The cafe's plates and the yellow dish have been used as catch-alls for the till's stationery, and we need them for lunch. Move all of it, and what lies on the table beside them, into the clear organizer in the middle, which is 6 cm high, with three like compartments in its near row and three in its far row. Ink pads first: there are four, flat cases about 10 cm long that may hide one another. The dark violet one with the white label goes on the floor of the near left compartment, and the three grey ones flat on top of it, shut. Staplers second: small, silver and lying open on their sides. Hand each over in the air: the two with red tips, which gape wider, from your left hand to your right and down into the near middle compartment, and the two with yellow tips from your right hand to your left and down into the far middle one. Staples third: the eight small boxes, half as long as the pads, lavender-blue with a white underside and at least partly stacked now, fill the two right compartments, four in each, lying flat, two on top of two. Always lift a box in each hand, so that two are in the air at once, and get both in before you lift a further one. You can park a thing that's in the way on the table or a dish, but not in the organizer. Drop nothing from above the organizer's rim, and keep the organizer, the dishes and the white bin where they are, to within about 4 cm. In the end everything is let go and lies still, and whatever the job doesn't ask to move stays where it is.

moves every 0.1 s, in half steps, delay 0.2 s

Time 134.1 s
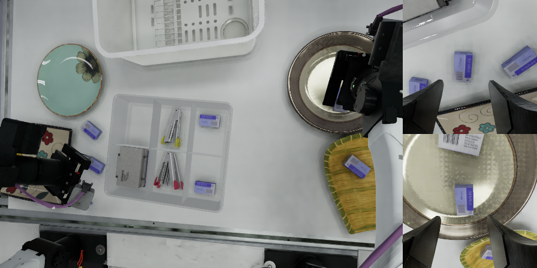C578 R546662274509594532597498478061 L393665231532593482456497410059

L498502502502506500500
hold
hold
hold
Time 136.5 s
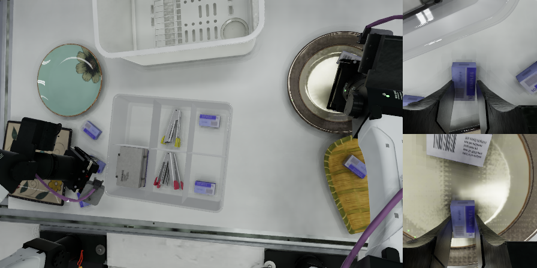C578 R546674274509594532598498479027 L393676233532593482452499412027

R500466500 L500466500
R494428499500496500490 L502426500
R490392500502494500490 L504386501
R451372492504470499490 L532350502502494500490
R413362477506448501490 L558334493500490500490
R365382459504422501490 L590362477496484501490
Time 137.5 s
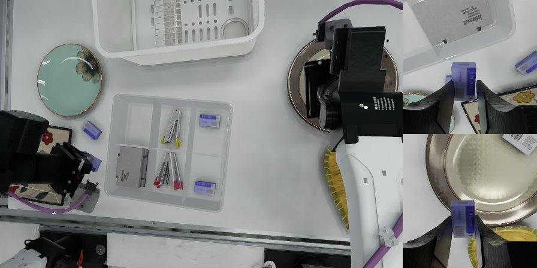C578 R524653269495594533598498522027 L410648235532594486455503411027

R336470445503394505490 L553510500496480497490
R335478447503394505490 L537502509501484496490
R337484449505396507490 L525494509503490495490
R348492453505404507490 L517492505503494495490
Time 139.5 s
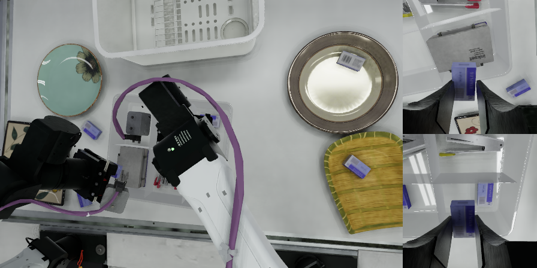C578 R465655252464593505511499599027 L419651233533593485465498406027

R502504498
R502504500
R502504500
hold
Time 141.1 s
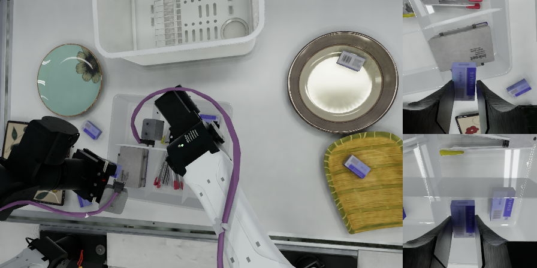C578 R467671248467594500511504599027 L419650233534593486465499406028

R489508514505502507490
R494504509503502505490
R497502505
R497502504
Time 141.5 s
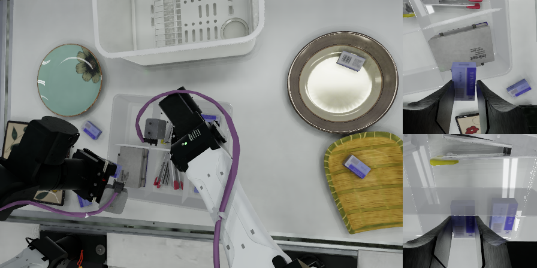C578 R466675250465594501511503599027 L419650233534593486465499406028

hold
R500502500500502502514
R502502500500504502511
R502502500500504502509
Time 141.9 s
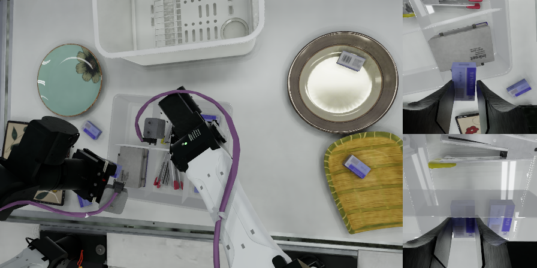C578 R465675250464593502511502599028 L419650233534593486465499406028

hold
R503498496
R503498495
R503482495
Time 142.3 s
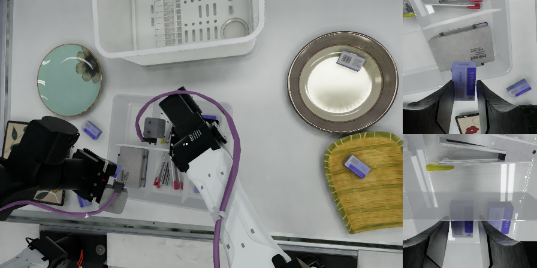C578 R465675250463593503511502599037 L419650233534593486465499406028

R501464494
R503426495
R500390498
R527362497502504500500
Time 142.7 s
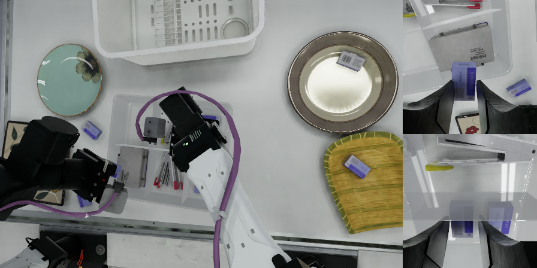C578 R465675250464593501512503599037 L419650233534593486465499406028

R552352494506510501500
R606396480504520501506
R644442474502528498506
R666482468501532496508
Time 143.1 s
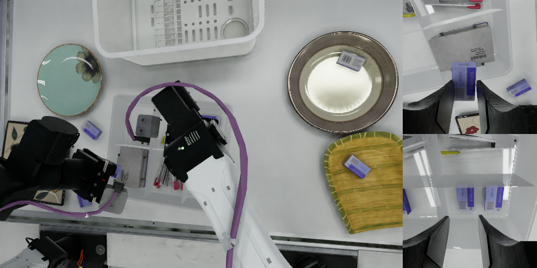C578 R468659250463593503515503599038 L419650233534593486465499406028

R671504463499530496500
R661506471503528496507 L518500500500498502490
R656502474507526497505 L536500501500494502490
R649500477509522498507 L575500501500488500490
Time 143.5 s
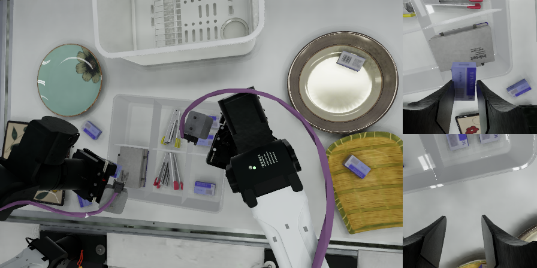C578 R497657244466593510539505592047 L419650233534593486465499406028

R643500478509520498500 L608500511502480500490
R637502476507516497506 L646502523504472499490
R633504476505514497500 L670506528506466499490
R621504477505512497505 L669512530506462499490
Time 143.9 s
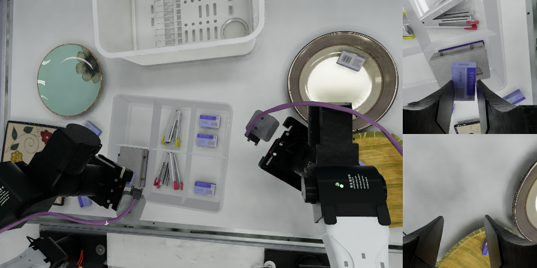C578 R522658241469593519557502582054 L432650229533593484466496406028

R611504477505510497500 L663518531507460497490
R587504481502504498500 L635518531507462497490
R571504482502502498500 L616514531507464497490
R552506486 L588510530509472498490
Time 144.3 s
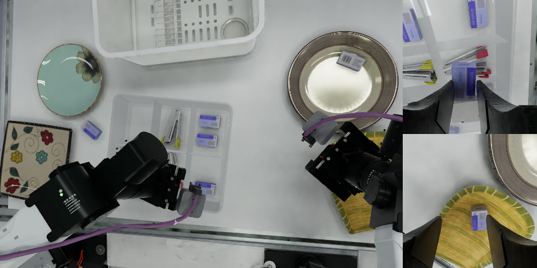C578 R541659238473593525568500574059 L457654230533594488477495403028

R542502492500496500500 L570506528509476496490
R525500497 L544502525509484496490
R512498500500494500500 L527498526507488495490
R505492505502494498500 L521496527507490495490
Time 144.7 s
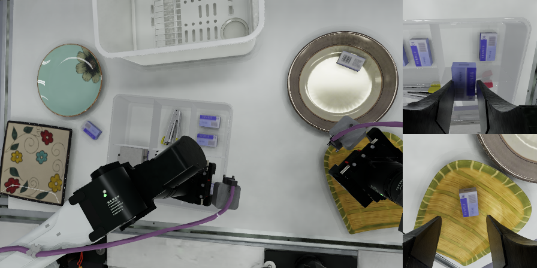C578 R548660236473593525570501572059 L466656230533594491486496401028

R503490505502494498500 L521496527507492495490
R503490505502494498500 L519496526507494495490
R503490505502494498500 L519498526507494495490
R503490507502494498500 L516498522507496497490
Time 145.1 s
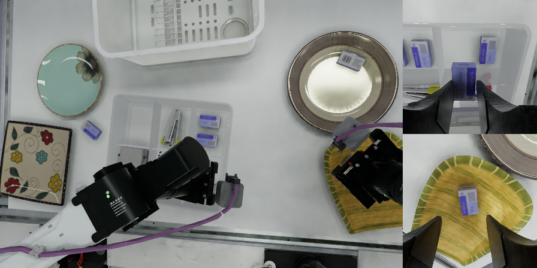C578 R549661236473593525569501572059 L467656231534594492489496401028

R503492507 L509500514505498497490
R502496502 L505498507
hold
hold
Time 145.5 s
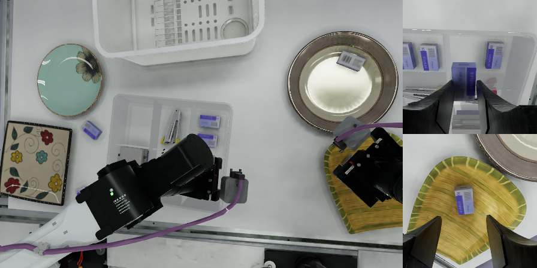C578 R550660237474593526568499574059 L470656233536593495490499401028

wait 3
L498514498
L497528495
L497556493500502502490
L494580491
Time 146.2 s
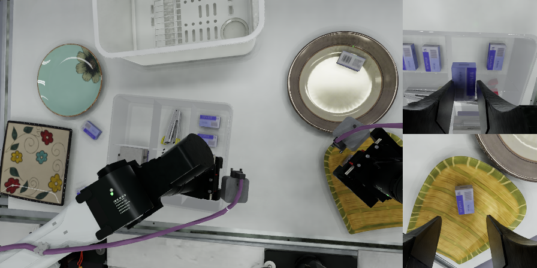C578 R550660237473593525567499574059 L470656233536593496490500401028

L496588491502504502490
L501592494
L505578497
L507566497
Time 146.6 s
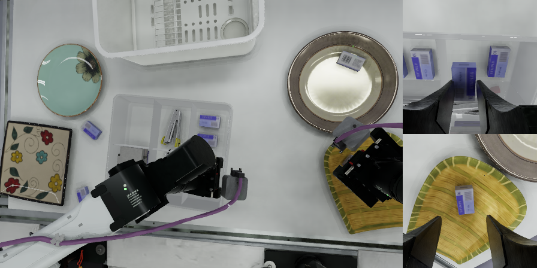C578 R550660237473593525567499574059 L468667232535594495490499401028

L507542497
L505526497
L501516494
L497516493
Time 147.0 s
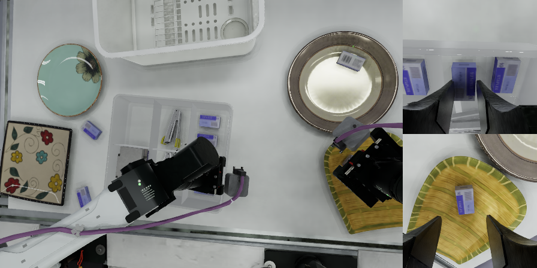C578 R550660237473593525567499574059 L470673233536593497490500401028

L496516491
L493516493
L493516493497504504514
L493514495497504504511
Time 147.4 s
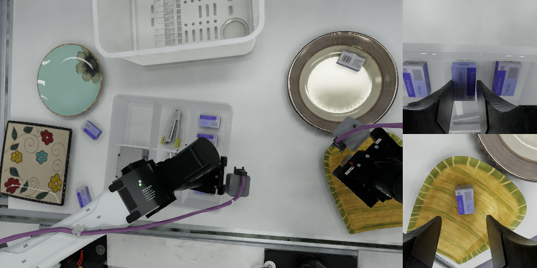C578 R550660237473593525567499574059 L470673233537593497490501401028

L495508495500502502509
L496506499
L496504501
L499500504
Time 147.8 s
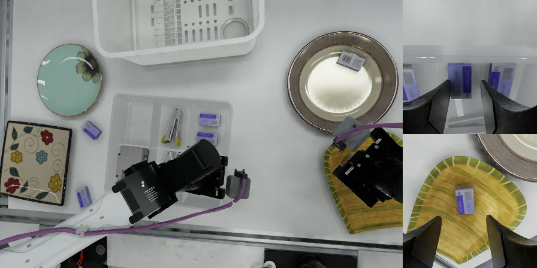C578 R550660237473593525567499574059 L469675231535593496488500401038

L499480504
L502460502
L502418502
L502374502
L471344513500506498500
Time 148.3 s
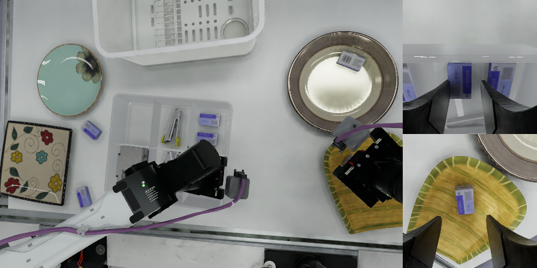C578 R550660237473593525567499574059 L469675231534594495488499401038

L431332517502510500500
L371356521499518506506
L331376531499522506506
L311412536499528506509
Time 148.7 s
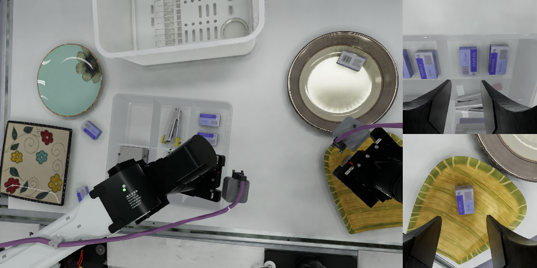C578 R550660237473593525567499574059 L465657235534594496484501401039

L306442531496534507505
L308480521494538509508
L315504518494542509505
L324526516495542507508
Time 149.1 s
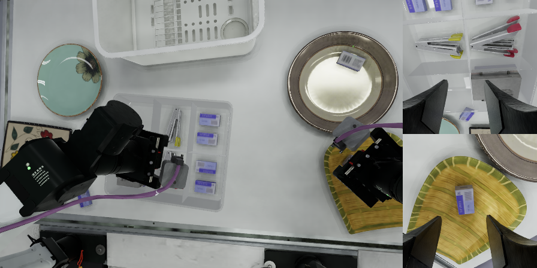C578 R550660237473593525567499574059 L437648246530595495475502403049

L331534517497544504505
L352540517500542502506
L366544518500540500500
L393538515502536498500
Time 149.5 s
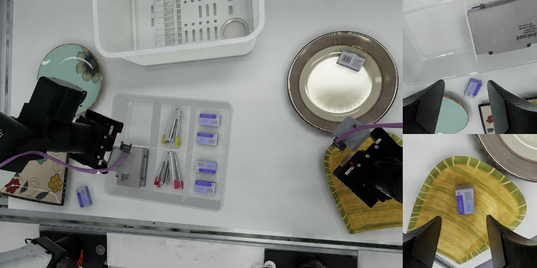C578 R550660237473593525567499574059 L410657252523597488462498408057

L413538517504532499500
L436534512504526501500
L454532507500520502500
L472520498498514502500
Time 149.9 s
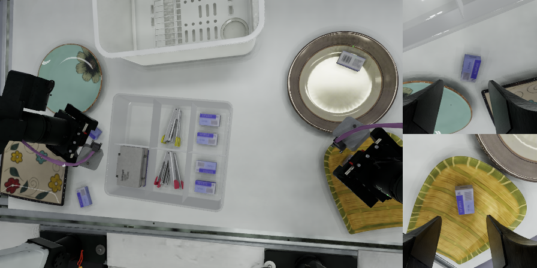C578 R550660237473593525567499574059 L395662255522597487451499413058

L483508495498508502500
L490500490
L493498486
L491496486494500501500
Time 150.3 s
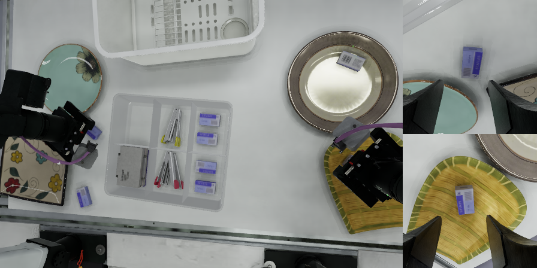C578 R550660237473593525567499574059 L392666257520597488445501417058

L491496484494498501500
L491496484494498501500
L493496482494498501500
L495496485494498501500
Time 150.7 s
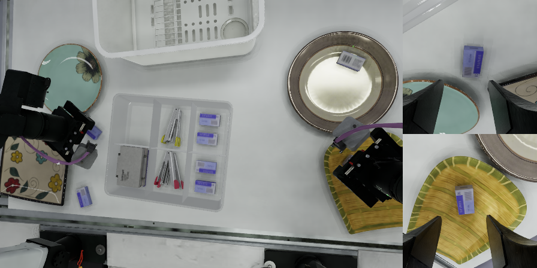C578 R549660237473593525567499574059 L391666258520597488444501417058

L498496487
L499496494
L500496498
hold
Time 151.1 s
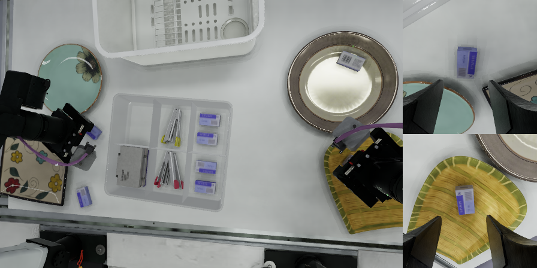C578 R549660236473593525567499574059 L391666255520597485445498417058

L502496502
L502496502
L502496502
L502496502
L502496502
L502496502
L502498502
L502498502
R500516500501498504500 L502512502
R502534500500496508500 L502526502
R502556500501492515494 L503548505
R505568507507488518494 L504564509502502498500
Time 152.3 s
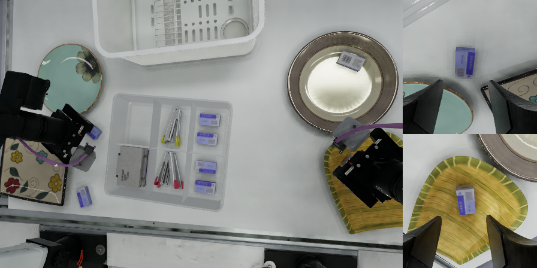C578 R549661235471593524568502573059 L390667255520597484445498417058

R505560513511486515492 L505562513
R505546517514486511500 L505560515
R504522521515486505500 L505546515
R504506521514488501500 L504536513
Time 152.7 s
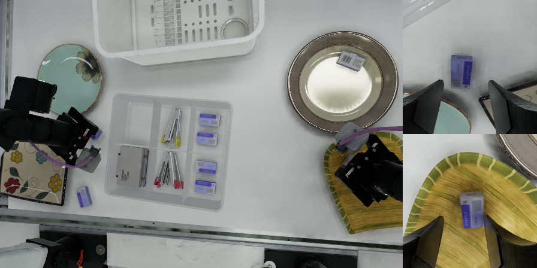C578 R549671233463590521566511574052 L390672254520597485445498417058

R502498519513492498500 L504528509
R503498515509494498500 L503526507
R502498513509494498500 L504526503
R502498511506494499500 L502526500
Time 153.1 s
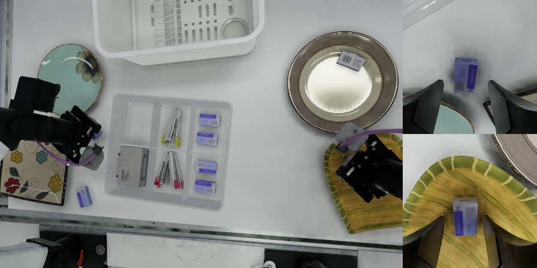C578 R550673235461589523564509576050 L391674256520597487445500417058

R500498508506496499467 L502522500496502499460
R501498506504498499467 L502514500498502500460
R501498504502498498476 L502504502500502500470
R500498500500500500490 L502500502502502500490
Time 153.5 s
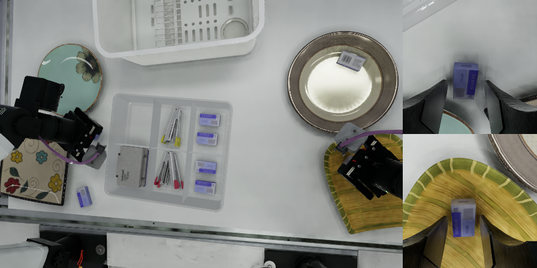C578 R550673236460589524563507578035 L391677255520597485445498417038

R500498500500500500490 L502500502500502500490
R500498500500500500490 L502500502500502500490
R500480500 L502484502
R500462500 L502466502
